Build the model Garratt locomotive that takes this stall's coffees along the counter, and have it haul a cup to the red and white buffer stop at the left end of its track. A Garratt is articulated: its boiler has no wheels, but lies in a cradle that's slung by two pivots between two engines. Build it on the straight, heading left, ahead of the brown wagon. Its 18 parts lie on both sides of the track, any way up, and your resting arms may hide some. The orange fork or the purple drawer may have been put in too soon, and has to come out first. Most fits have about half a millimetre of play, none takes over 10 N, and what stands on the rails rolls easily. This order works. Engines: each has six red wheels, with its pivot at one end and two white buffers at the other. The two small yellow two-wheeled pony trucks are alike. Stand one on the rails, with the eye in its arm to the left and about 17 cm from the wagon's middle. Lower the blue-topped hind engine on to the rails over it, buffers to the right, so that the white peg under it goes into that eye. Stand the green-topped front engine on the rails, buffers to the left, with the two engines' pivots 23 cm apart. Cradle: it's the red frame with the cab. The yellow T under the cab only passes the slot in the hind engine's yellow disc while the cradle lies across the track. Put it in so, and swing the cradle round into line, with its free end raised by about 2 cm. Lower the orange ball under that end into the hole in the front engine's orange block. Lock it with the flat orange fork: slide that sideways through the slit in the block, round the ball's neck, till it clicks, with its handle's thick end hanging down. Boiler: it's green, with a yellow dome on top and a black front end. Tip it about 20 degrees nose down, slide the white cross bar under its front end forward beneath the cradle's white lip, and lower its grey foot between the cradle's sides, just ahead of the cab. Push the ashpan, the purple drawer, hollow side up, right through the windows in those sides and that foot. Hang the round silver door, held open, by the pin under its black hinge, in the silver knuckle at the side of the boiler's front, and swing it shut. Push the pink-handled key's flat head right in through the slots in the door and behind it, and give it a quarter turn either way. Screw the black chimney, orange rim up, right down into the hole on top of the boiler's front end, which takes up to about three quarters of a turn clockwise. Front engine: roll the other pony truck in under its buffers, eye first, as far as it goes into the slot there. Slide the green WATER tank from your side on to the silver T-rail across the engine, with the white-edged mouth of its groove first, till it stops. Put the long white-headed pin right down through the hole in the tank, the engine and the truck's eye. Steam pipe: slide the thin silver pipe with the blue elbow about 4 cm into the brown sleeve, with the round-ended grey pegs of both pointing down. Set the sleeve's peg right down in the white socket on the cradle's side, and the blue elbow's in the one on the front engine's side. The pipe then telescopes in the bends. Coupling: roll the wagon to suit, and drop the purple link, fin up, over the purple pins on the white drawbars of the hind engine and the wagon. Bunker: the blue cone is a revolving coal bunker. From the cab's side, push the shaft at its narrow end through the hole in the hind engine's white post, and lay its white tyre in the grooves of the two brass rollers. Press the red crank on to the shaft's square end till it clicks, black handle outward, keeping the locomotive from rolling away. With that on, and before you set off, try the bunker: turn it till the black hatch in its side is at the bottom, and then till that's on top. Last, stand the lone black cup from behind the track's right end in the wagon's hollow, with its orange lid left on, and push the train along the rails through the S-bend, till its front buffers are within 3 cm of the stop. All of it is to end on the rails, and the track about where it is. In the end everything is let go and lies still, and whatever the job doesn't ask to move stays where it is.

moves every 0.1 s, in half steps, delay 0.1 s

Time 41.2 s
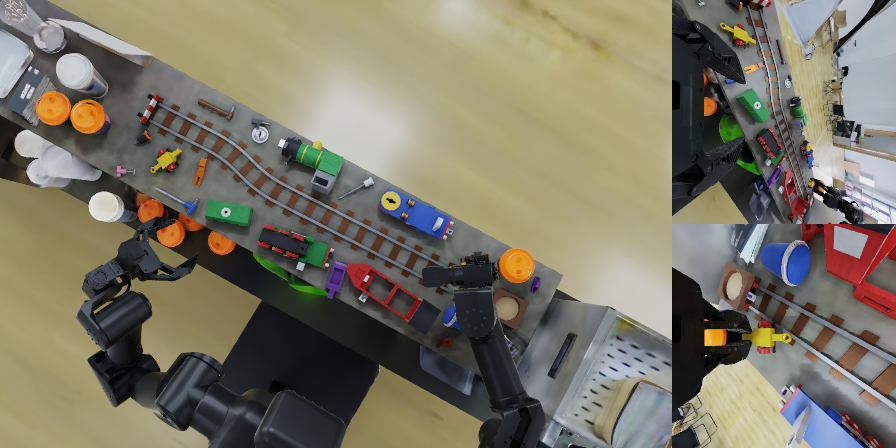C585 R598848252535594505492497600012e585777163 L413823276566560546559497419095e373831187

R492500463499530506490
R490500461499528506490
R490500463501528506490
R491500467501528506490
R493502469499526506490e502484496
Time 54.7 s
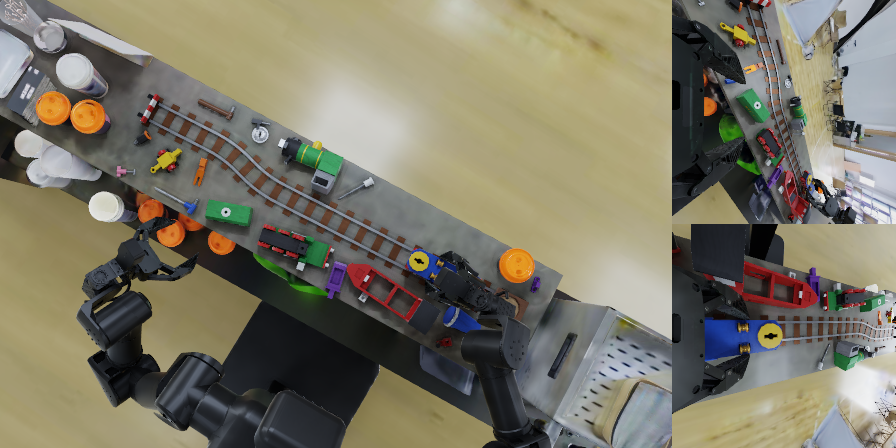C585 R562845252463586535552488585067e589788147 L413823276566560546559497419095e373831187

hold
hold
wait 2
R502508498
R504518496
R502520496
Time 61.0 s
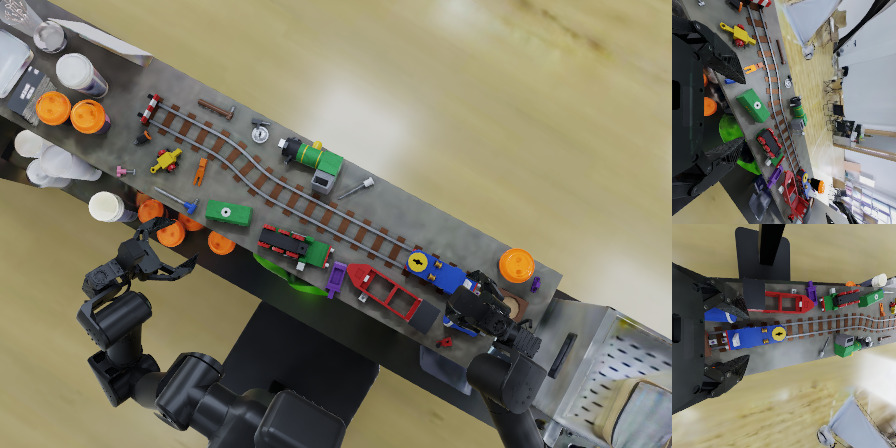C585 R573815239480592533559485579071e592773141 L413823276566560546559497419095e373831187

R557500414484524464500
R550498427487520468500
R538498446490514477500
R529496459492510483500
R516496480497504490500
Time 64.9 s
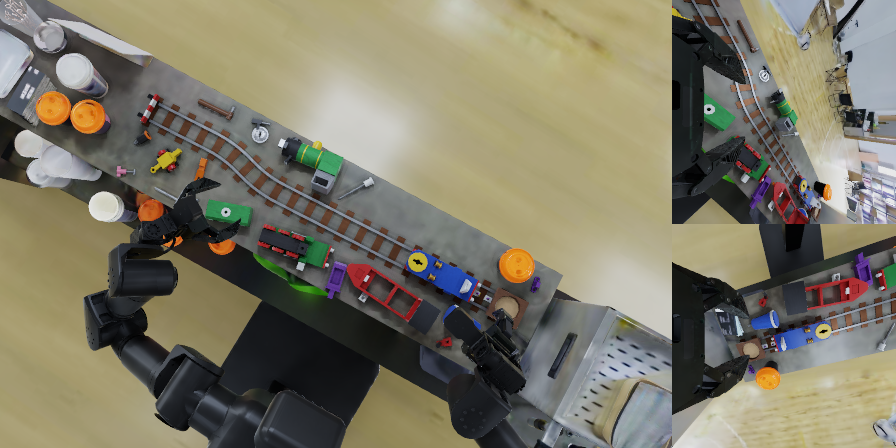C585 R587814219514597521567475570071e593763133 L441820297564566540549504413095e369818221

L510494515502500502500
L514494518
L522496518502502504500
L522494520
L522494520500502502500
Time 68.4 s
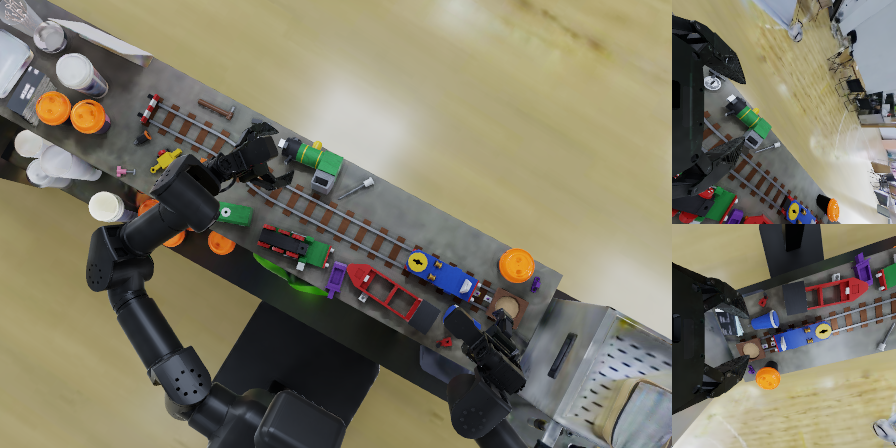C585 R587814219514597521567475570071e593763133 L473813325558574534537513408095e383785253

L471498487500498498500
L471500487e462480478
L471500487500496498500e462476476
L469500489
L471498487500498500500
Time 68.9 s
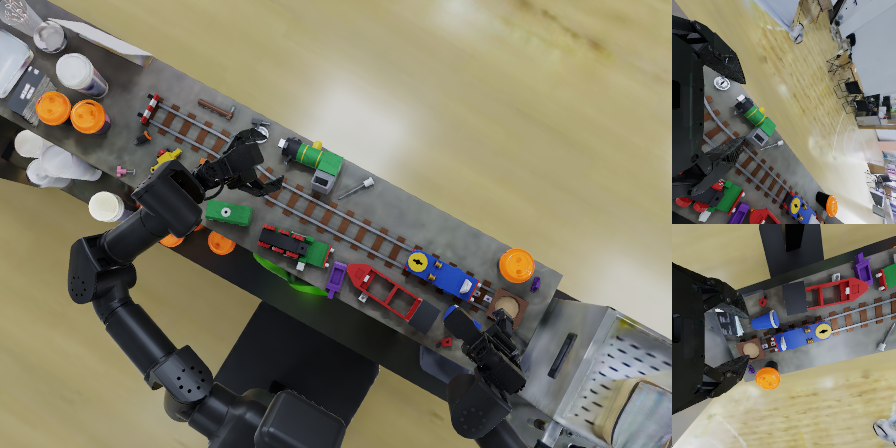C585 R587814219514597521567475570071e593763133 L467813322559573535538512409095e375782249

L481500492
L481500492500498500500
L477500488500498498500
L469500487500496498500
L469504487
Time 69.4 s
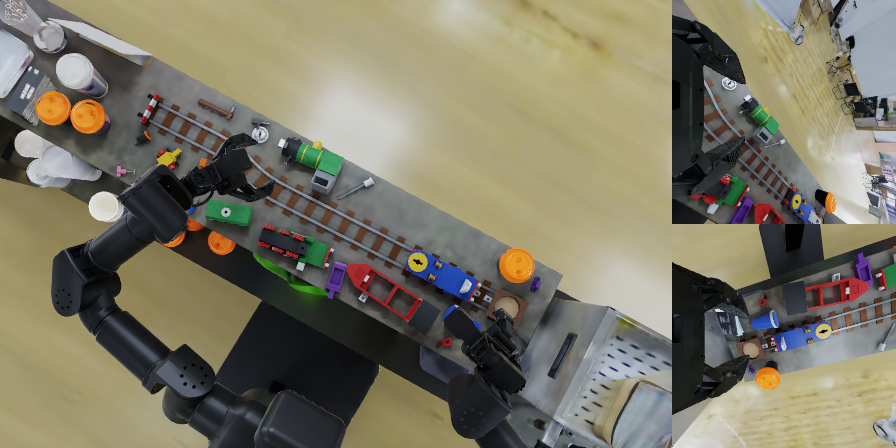C585 R587814219514597521567475570071e593763133 L461812318560571536540511409095e368776242

L469506487498496500500
L469504485
L467506486500496500500
L467508486
L475510491
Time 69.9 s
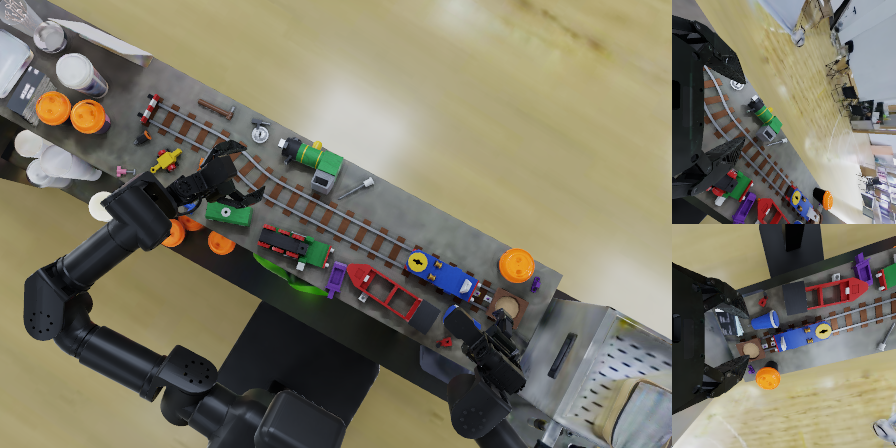C585 R587814219514597521567475570071e593763133 L456811315561570537543510410095e361764233

L479506488498498500500
L480500484498498496500
L469500487
L471502485500496498500
L474500483
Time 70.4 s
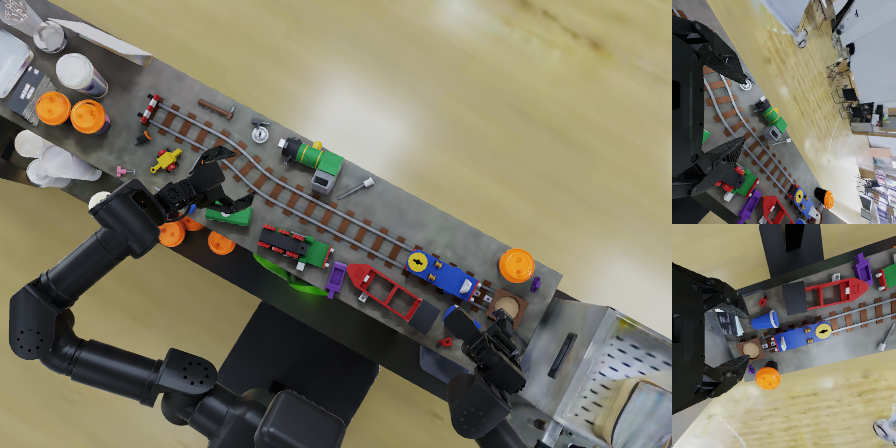C585 R587814219514597521567475570071e593763133 L450812312561570537544509411095e358756225

L471500485500496498500
L471500485498498496500
L472500483498498496500
L481500490
L483500490
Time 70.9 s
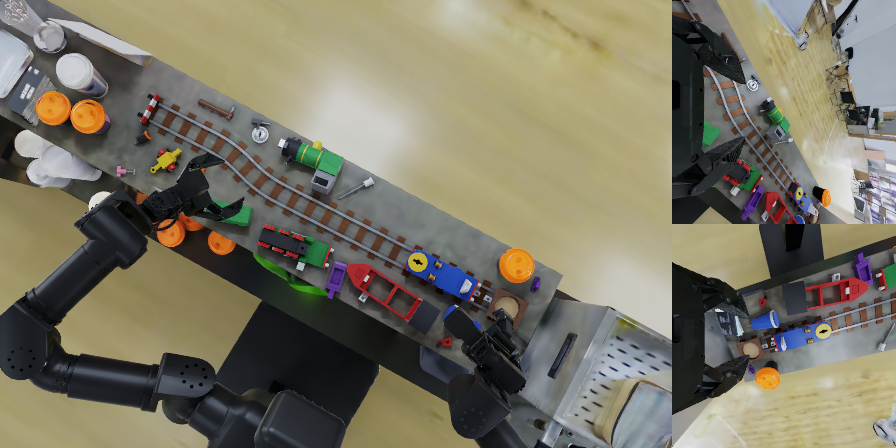C585 R587814219514597521567475570071e593763133 L443812309562568539547507412095e355751217

L479500486500498498500
L473500485500496498500
L474500483498496496500
L474498483
L471498485500496498500
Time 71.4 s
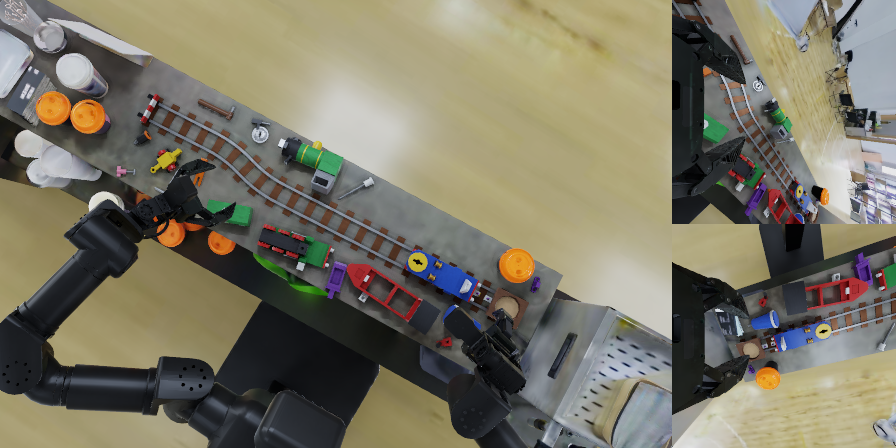C585 R587814219514597521567475570071e593763133 L438812305563567540549506413095e354748210

L473498485500496498500
L474500483
L483500490498498498500
L483500490
L479498486500498496500
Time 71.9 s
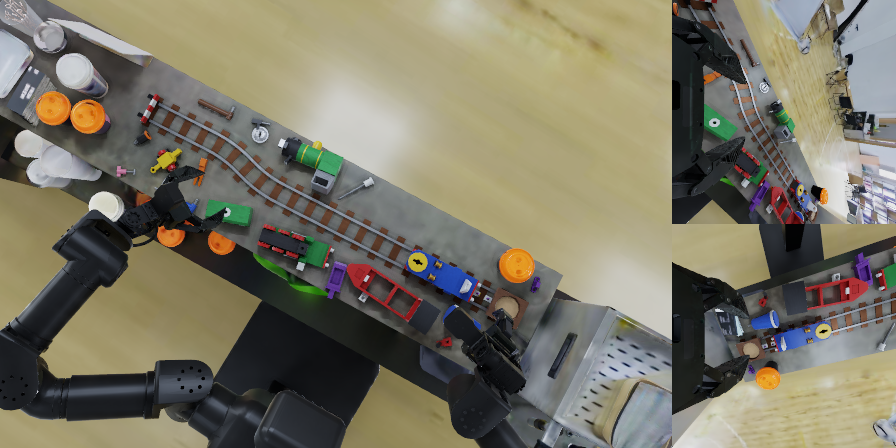C585 R587814219514597521567475570071e593763133 L432812302563566541551504414095e353747203

L473498485
L473500485500496496500
L473500485
L474500483498498498500
L473500485498498496500
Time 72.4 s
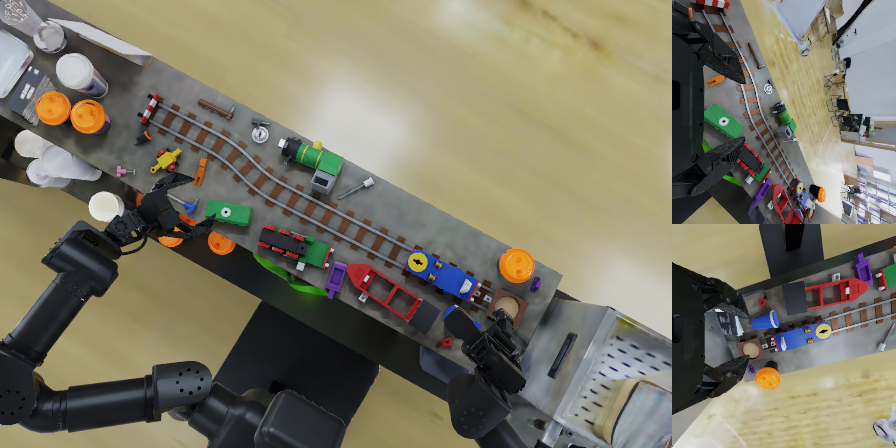C585 R587814219514597521567475570071e593763133 L425812298564564542553503415095e352746196

L473498485
L483500490
L485498490500496498500
L479500486
L473498485
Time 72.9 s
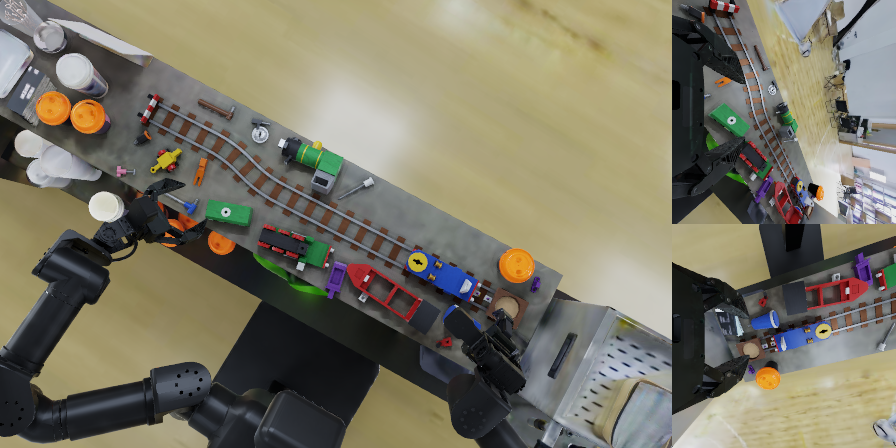C585 R587814219514597521567475570071e593763133 L421812296564563543554501416095e352746191

L473498485500498498500
L475498485500498496500
L474500483500496496500
L473500485e505492474
L475500485498498498500e505492476
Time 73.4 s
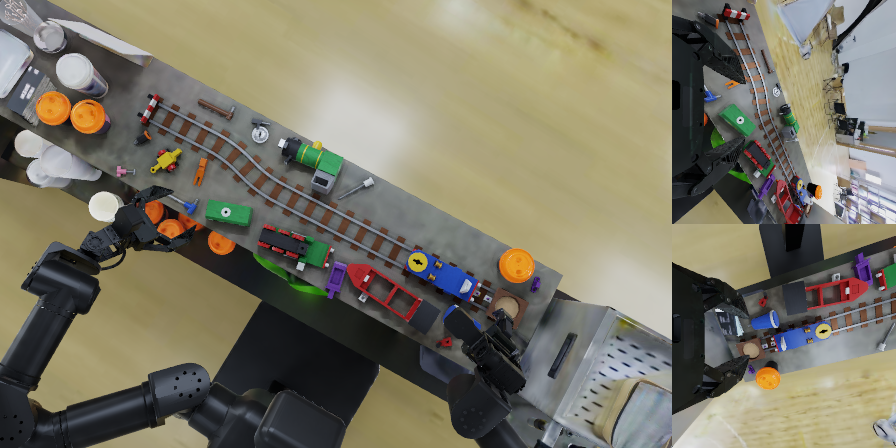C585 R587814219514597521567475570071e593763133 L414812292565562544556500417095e352746184

L481502490
L481502492
L479500492500498498500
L479498492
L481498492
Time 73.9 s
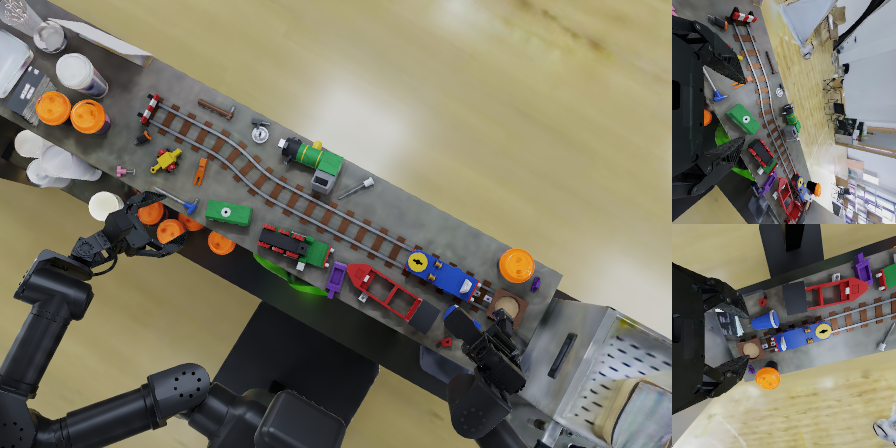C585 R587814219514597521567475570070e593763133 L410812289566561544557498418095e353745180

L483498492
L483498494500498498500
L485498494
L487498495
L486498497
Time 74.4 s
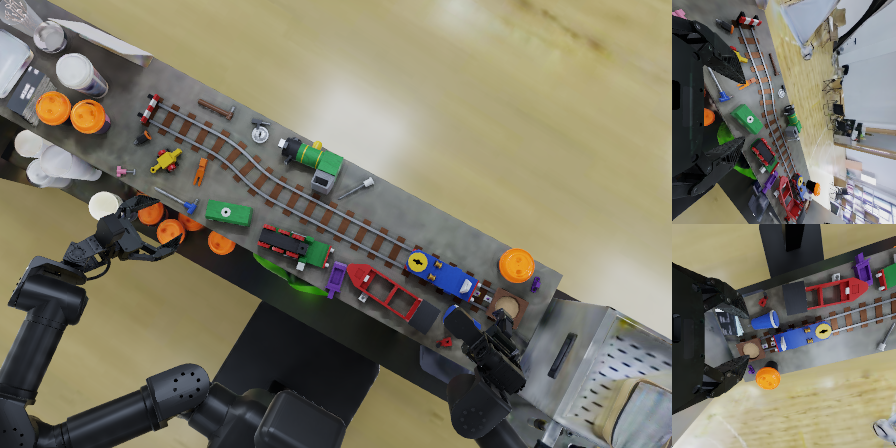C585 R587814219514597521567475570070e593763133 L406812287566561544557498418095e353745177

L488498497
L488498497502498500500
L490498497
L492500495
L494500495500498498500
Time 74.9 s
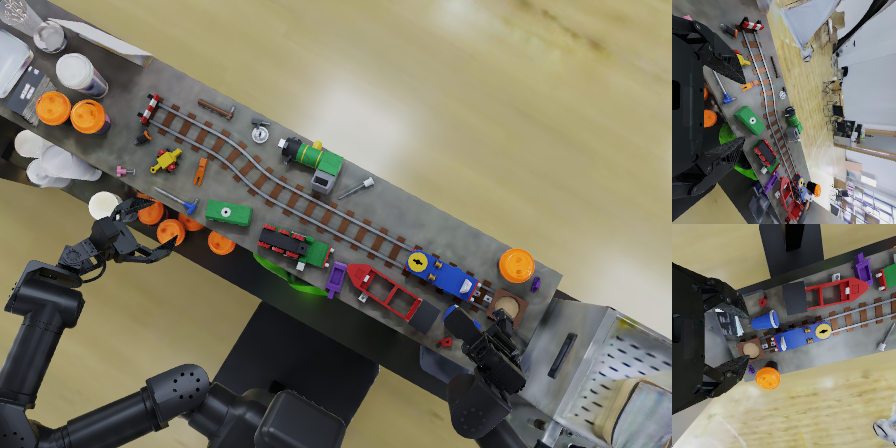C585 R587814219514597521567475570070e593763133 L404812286565561545558498419095e353746175

L494500495
L496498496
L498498498
L498498498
L496500498
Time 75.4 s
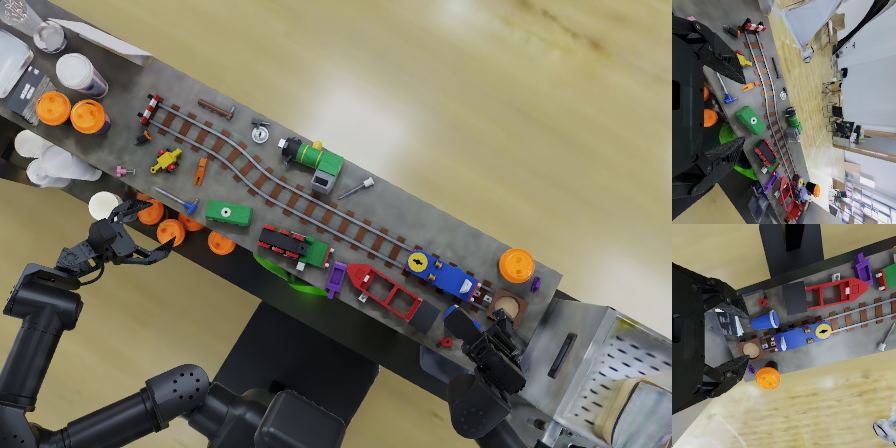C585 R587814219514597521567475570070e593763133 L403812285565560546559498419095e354746174

L494500497
L494498497
L492498497
L492498497
L492498499
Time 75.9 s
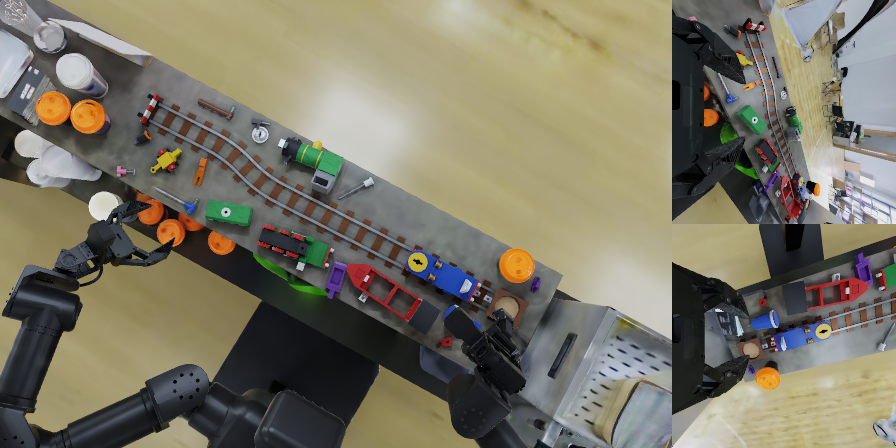C585 R587814219514597521567475570070e593763133 L402812284565560546559498419095e354746173

L492498499
L494498499
hold
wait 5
L519498492498508498500
L538498484496516498500
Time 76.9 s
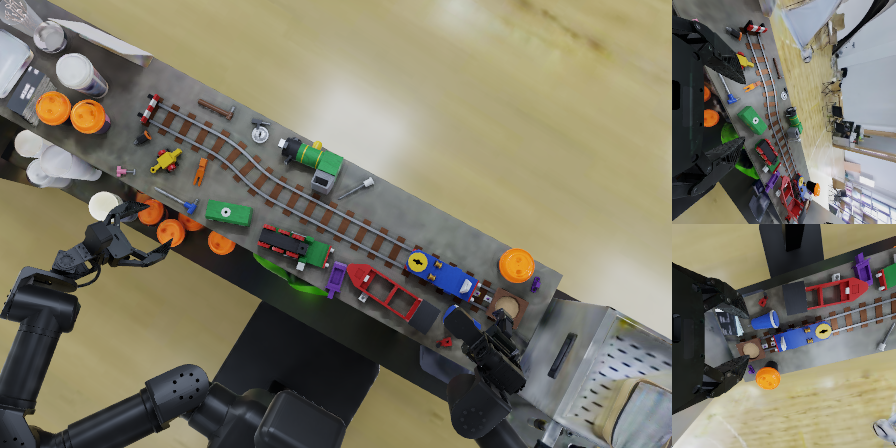C585 R587814219514597521567475570070e593763133 L402812283566560545557497418095e354746174

L565492471494528497500
L587488461492536497500
L602474451494544501500
L609460443496552504500
L600436444501552508500
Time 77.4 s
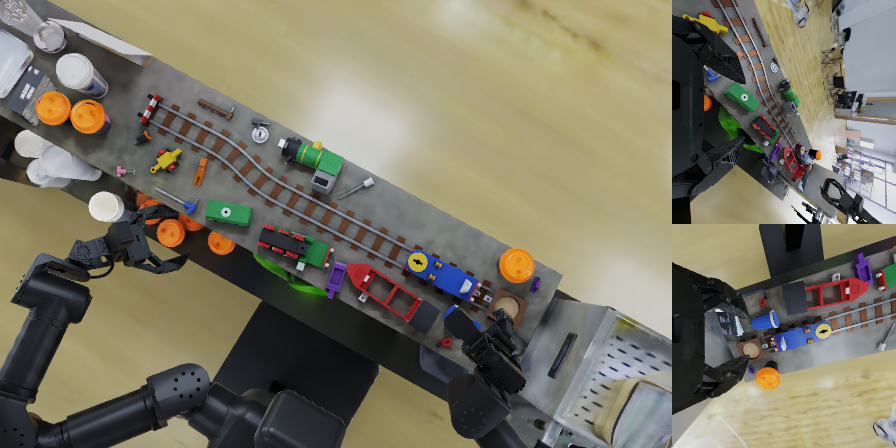C585 R587814219514597521567475570070e593763133 L420807275577561522532493406095e353744179

L590422449505546511500
L583410457511540513500
L581408458515536514500
L589416459516536518500
L597428460516536522500
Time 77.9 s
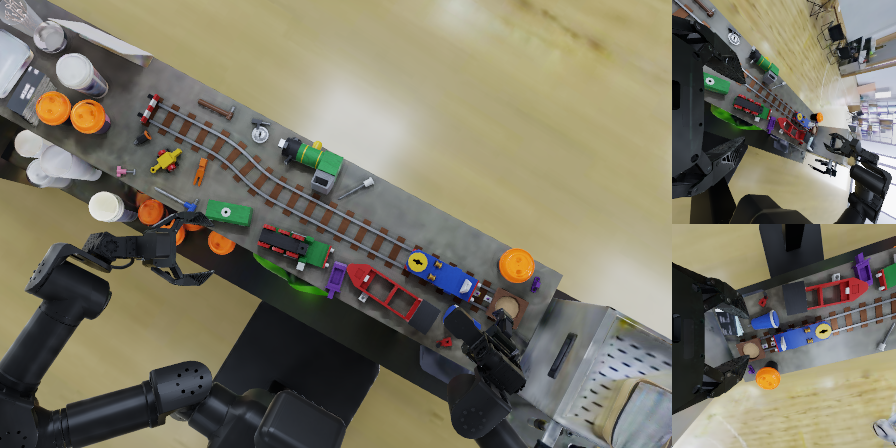C585 R587814219514597521567475570070e593763133 L441786263573568499497501400095e357736188

L608462465515536534500e545438583
L614492472516534542500e576418597
L604544487511530547500
L586584503508522555500
L554616518504512557500
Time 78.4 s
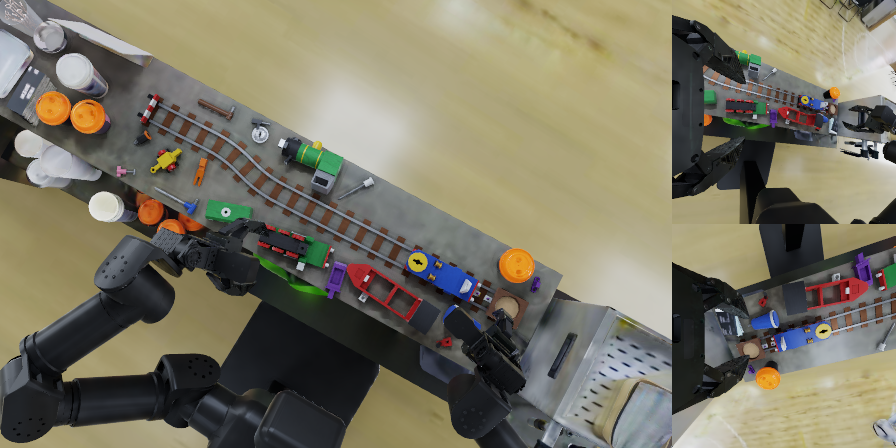C585 R587814219514597521567475570070e593763133 L468785259542591493467507406095e377718207

L535626528504508553500e652446583
L506616537503500543500e619478573
L494598538504498535500
L486572533505496527500
L487554525504496521500
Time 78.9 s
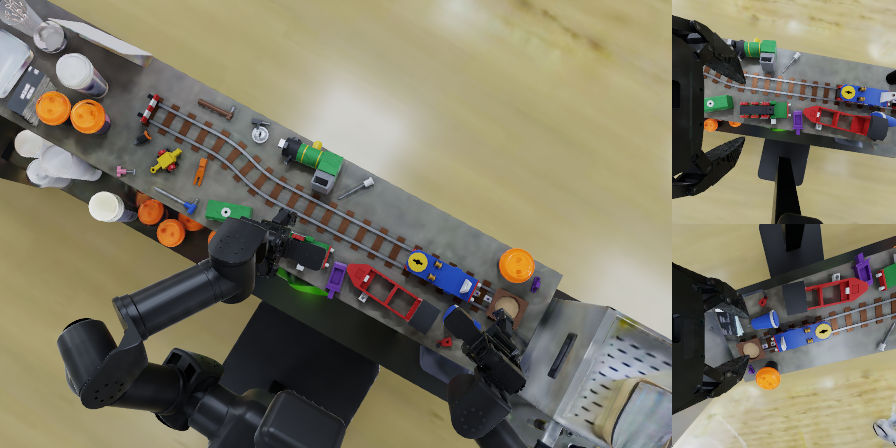C585 R587814219514597521567475570070e593763133 L471808267510599497465501406095e404707221

L493528513501498510500
L498512504e503506512
hold
hold
hold
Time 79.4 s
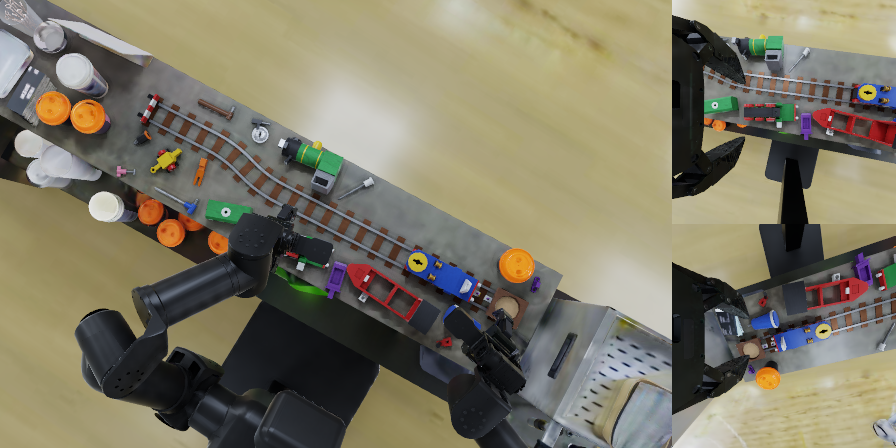C585 R587814219514597521567475570070e593763133 L469813270504600499466500406095e410707225

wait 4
L498516500
L498534498
L497560494
L497578494
L495598491498500502492
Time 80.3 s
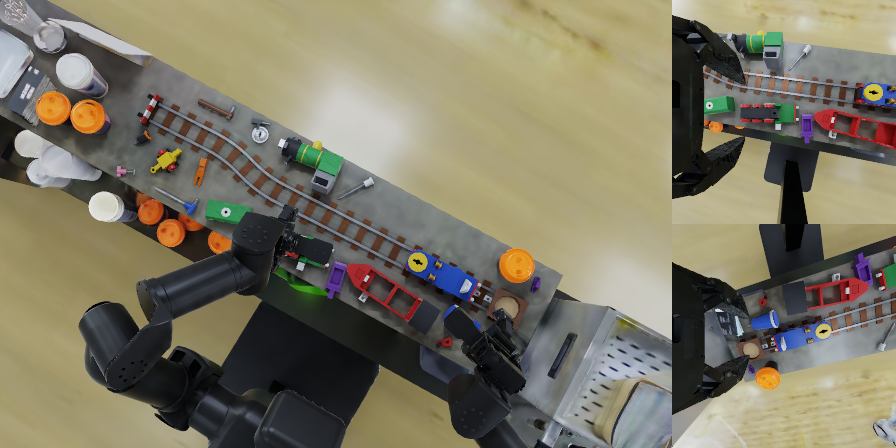C585 R587814219514597521567475570070e593763133 L469823270504600500466501406095e412711230

L495610491498500502492
L495604489498500502491e513550566
L495592489496500502494e508552561
L499568490
L499552494
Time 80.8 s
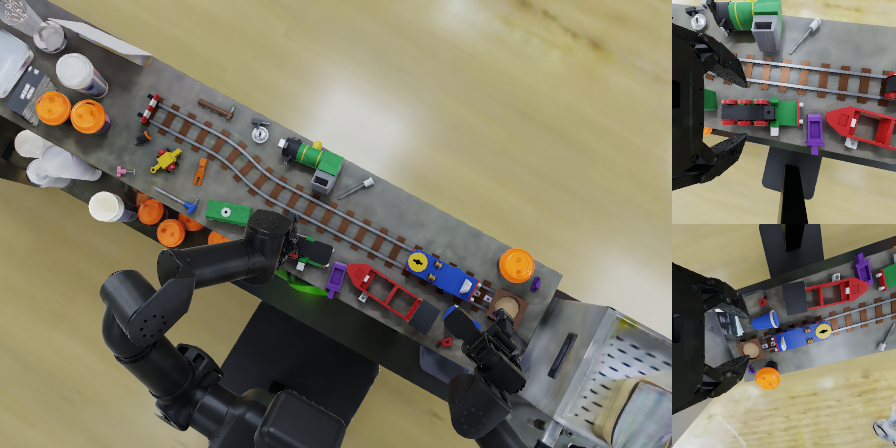C585 R587814219514597521567475570070e593763133 L469844270503600499466501406085e415719241

L500538498
L500534498
L500520498
L500508500
hold
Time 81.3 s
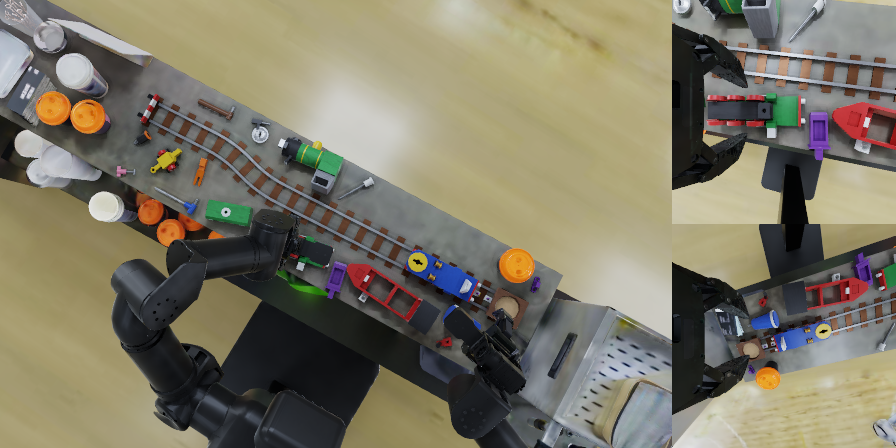C585 R587814219514597521567475570070e593763133 L469851269503600499466500406085e418723246

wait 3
L500506500
L500512500
L500514498
L500514498
L500512500
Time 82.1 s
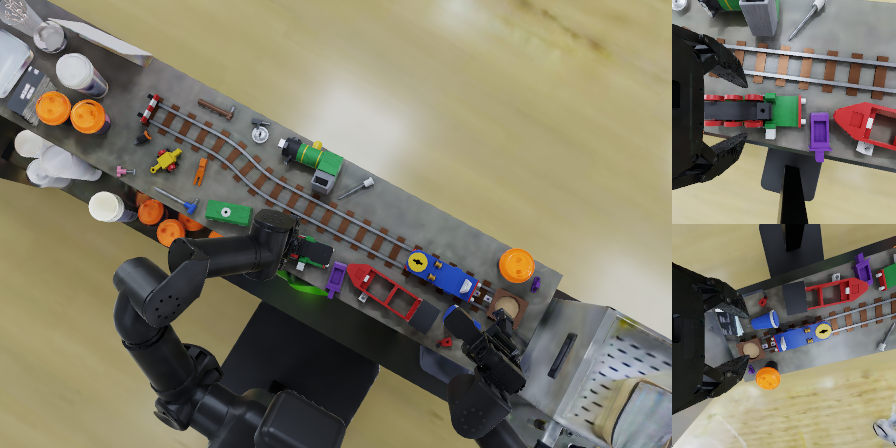C585 R587814219514597521567475570070e593763133 L469853269504600499466500406085e418724247

L500512500
L502508500
L500508498
L502508500
L502508498500500498500
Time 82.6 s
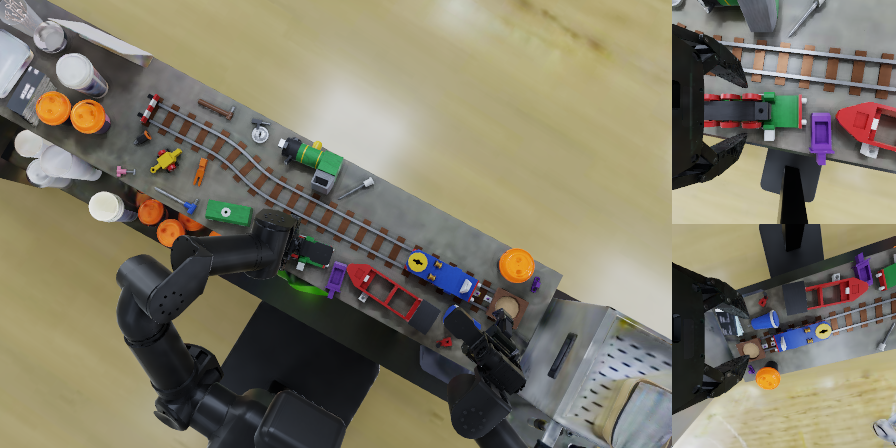C585 R587814219514597521567475570070e593763133 L469856269504600499466500406085e419725248

L502506498
L498506498
L498506496
L498506496
L500506496
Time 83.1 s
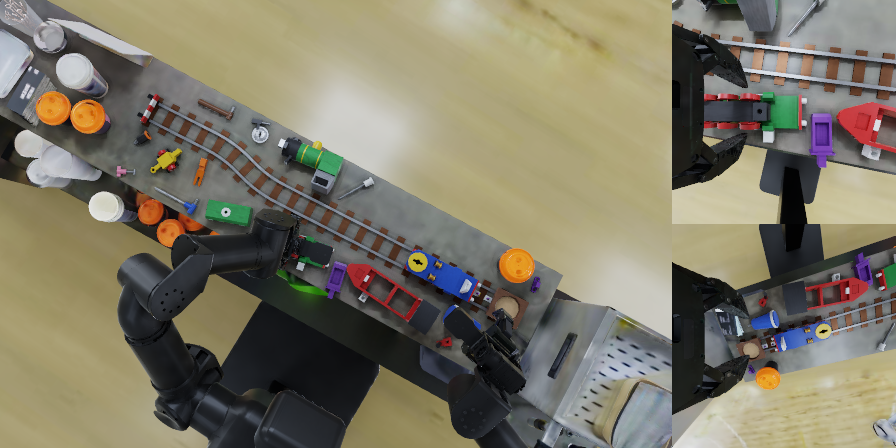C585 R587814219514597521567475570070e593763133 L469857269504600499466501406085e419726248

L500506496
L500506498
L500506498
L502506498
L502504500
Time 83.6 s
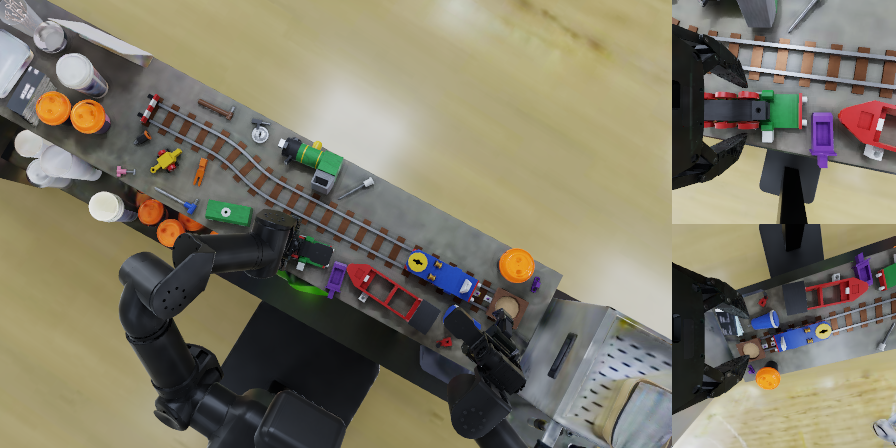C585 R587814219514597521567475570070e593763133 L469859269504600499466500406085e420727249

L502504500
L502504500
L500502498500500500460
L502500500500500500460
L502500500500500500460
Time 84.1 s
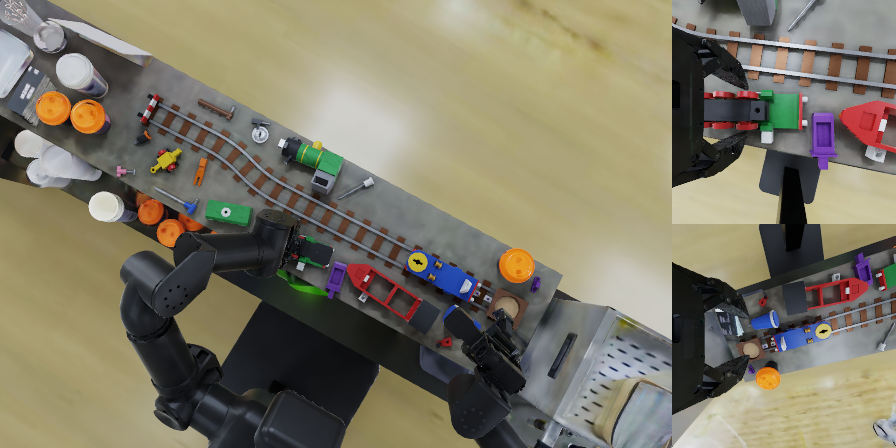C585 R587814219514597521567475570070e593763133 L469859269504600499467500406074e420727250

L500500500500500498460
L500500500500500498460
L502500500500500500460
hold
hold
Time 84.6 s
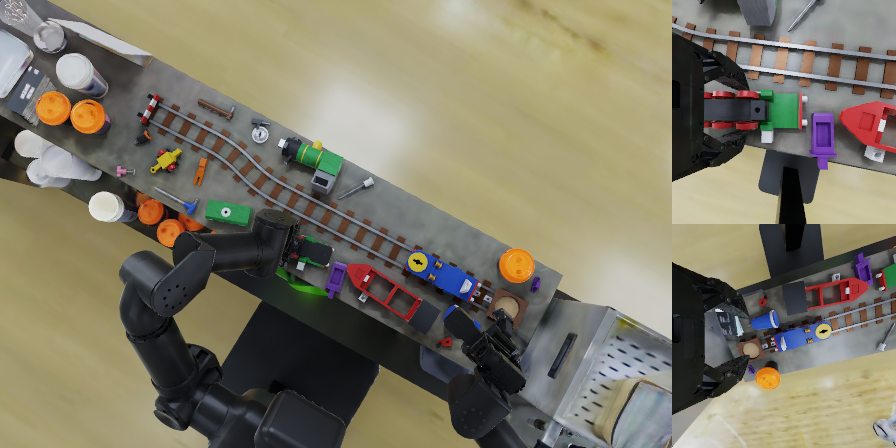C585 R587814219514597521567475570070e593764133 L469859269505600498467500406068e419727250

hold
hold
R494496501501504510500 L504484498496498498490
R488492503502508518500 L508468497493494493490
R477490506505516529500 L516448500489490489490
R467494509506520539500 L520438500487488489490
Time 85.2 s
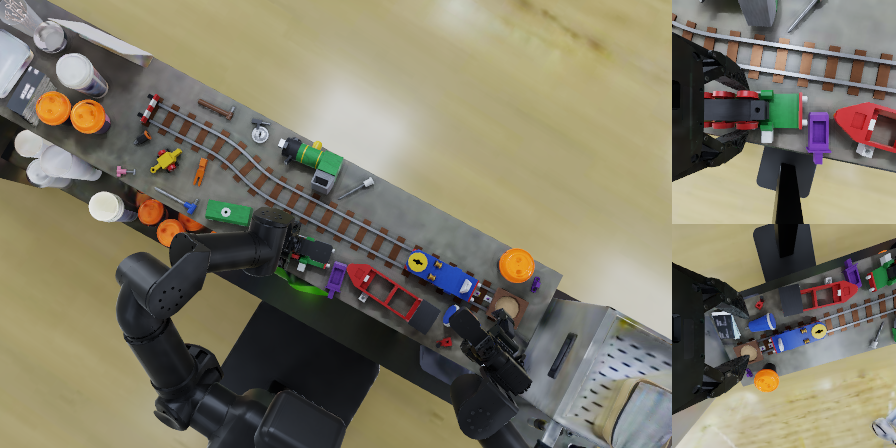C585 R584813219506597522572481566070e593765133 L470856268507600494469496405068e417727249

R458496514509522547500 L528414501484484484490
R452500515508524553500e502542502 L532394499478482480490
R448504515508524555500e501532494 L538376504474478477490e430498480
R450500515510526555500 L538370502473476475490e437504485
R454494513510528555505 L548374499471474473490
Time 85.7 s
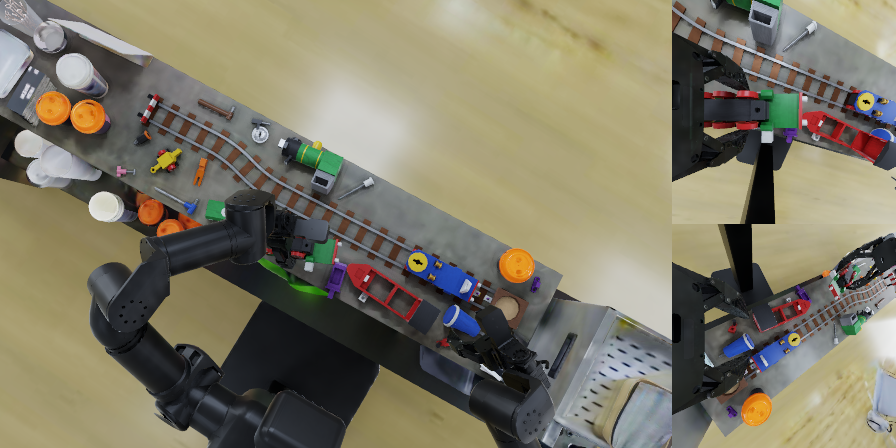C585 R572813222470590531586512551070e593773133 L476833265523594475483479404068e405724244

R456494513510530559505 L547384497469474473490
R454496513510530559505 L549414497469474475490
R457504511508528559500 L549436495467474474490
R459506510506524553500e494536445 L549458491467476474490e478538522
R465512506503522549500e493514433 L549470491467476474490e475546526
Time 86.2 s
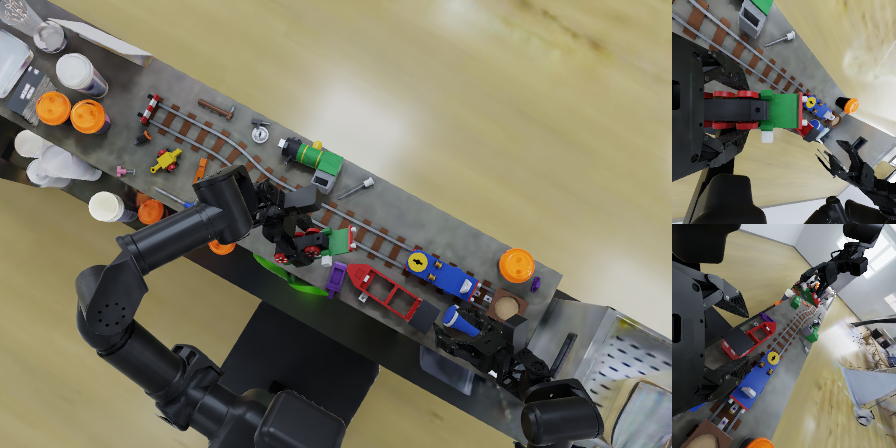C585 R559810226440563549580549535075e592784127 L489811263550576458497454411068e398727244

R476514501502520540500 L552480487465474474490
R474516501502520538500 L552486487465474474490
R470514501502518538500 L552494487465476474490
R468516501500518538500 L552496485464476476490
R468516501500516536500 L550498481462476476490
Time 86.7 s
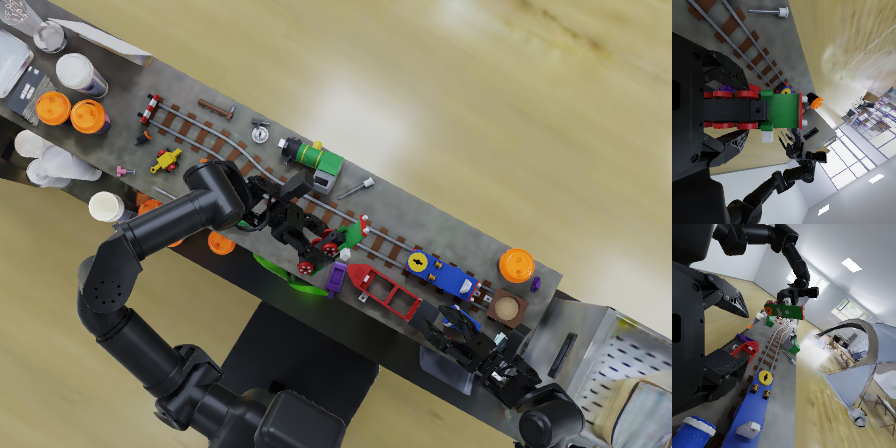C585 R551809229431535563561575526075e590786112 L502807261575548454502429430068e393738250

R470516499500514534500 L552496481465476474490
R474512497501512530500 L552500481465476474490
R500500500500500500500 L500500500500500500490
R500500500500500500500 L500500500500500500490
R497506494 L517478512497492492490
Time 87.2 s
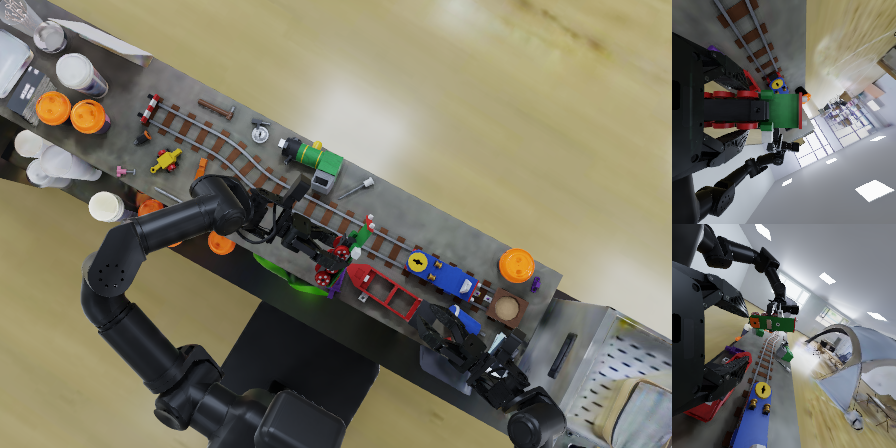C585 R547807230431524568553581526075e589785107 L510808258586529457501417445068e391746253

L509496495494496495490
L501498494
L502494496
L502492498
L502492498
L502492498
R486490499502506502500 L504490500495498493490
R472482497504510502500 L506488505489494491490
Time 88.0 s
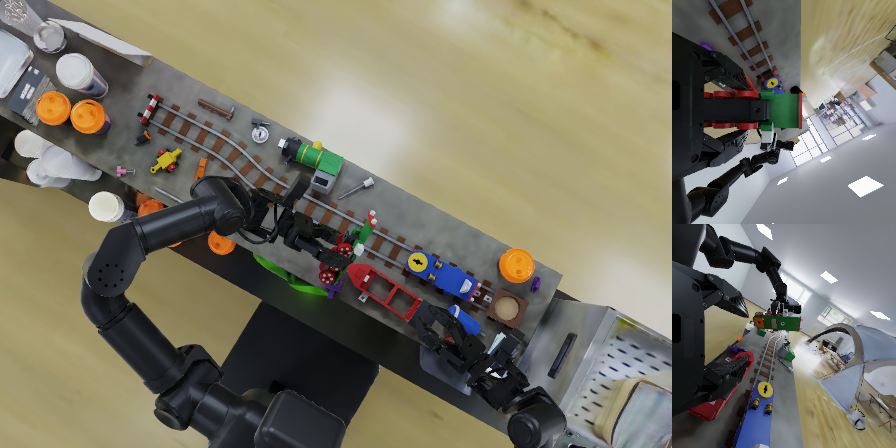C585 R546807230431524568553581526075e588783106 L512807259587526459500416446068e390747253

R447478486502516504500 L507488509481488486490
R435474483503520506500 L509486509476486481490
R414478481503522510500 L511488509470484479490
R401478485502526514500 L513486511468482477490
R402500516499516526500 L511488511470482479490
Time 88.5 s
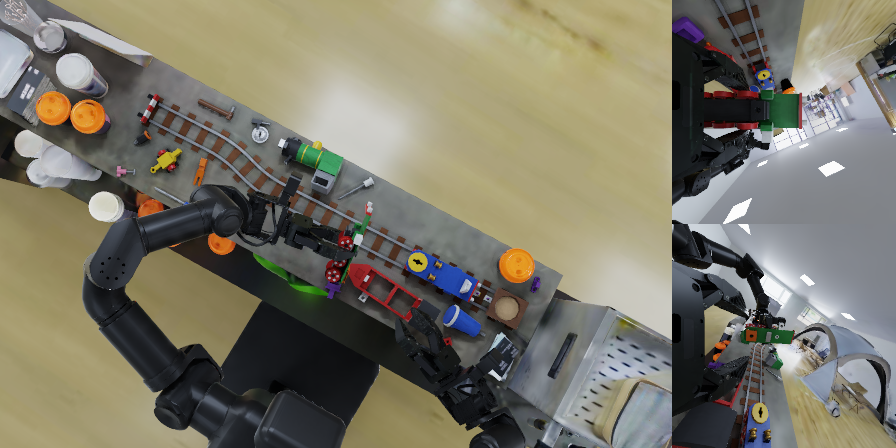C585 R532797230444514582553582521075e585769098 L514804262594507467493407463068e388754254

R414518549500506538500 L509490507474484483490
R438526576503498547500 L508490505481490486490
R451530579503494547500 L506490503485492488490
R465526579504494537500e457660580 L504492500493496493490
R464518571503494526500e456622576 L500492496
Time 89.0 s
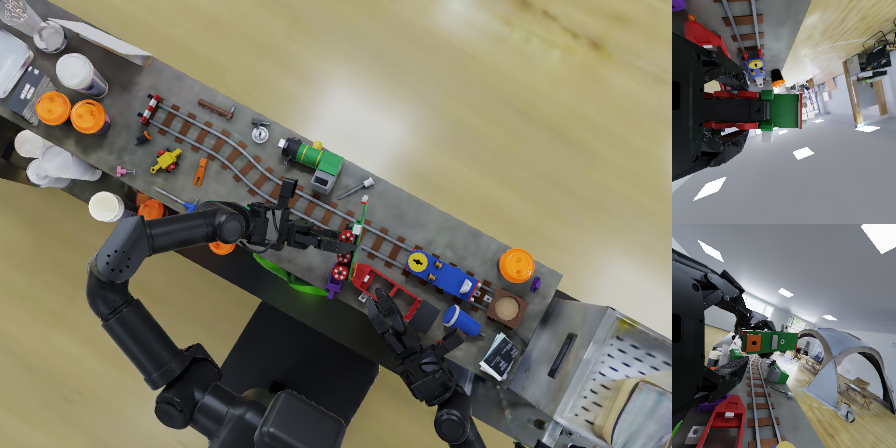C585 R516803244445498583527594520075e584801109 L516803265597491478486403478068e387760255

R472510557502498520500 L500490498
R477506544502498514500 L500492498
R486502523501498508500 L500492498
R495500508 L500492498
L500490498
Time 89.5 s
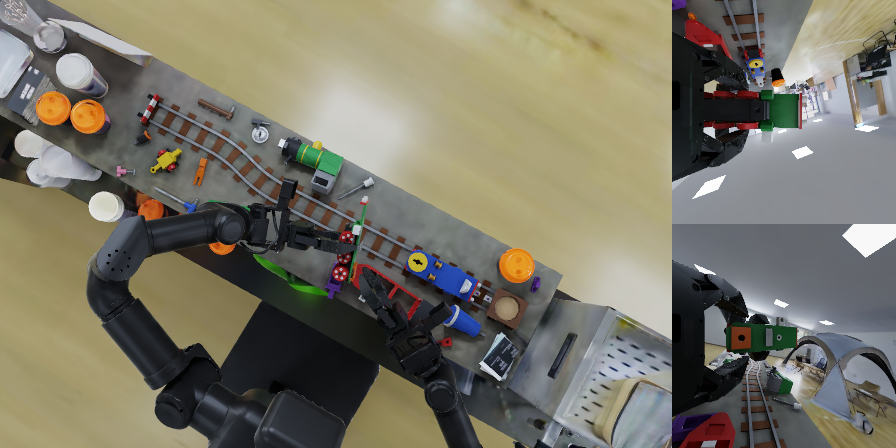C585 R511806254444490582515596522075e577818120 L516803264597490478486403479068e387760255

L500490498
L500492498
L500492500
L500492500
L500494500
L500496500
L500494500
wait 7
R491496509500502498506
R486494517500504498506
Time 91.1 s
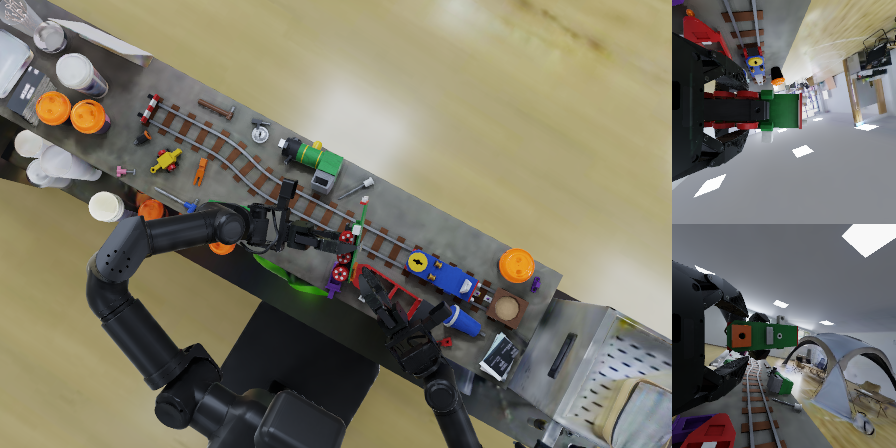C585 R511806255444490582514597521076e577818121 L516802264597489478485404479068e387760255

R482490516502504498505
R489492509
R491494509
R495496512
R495496513
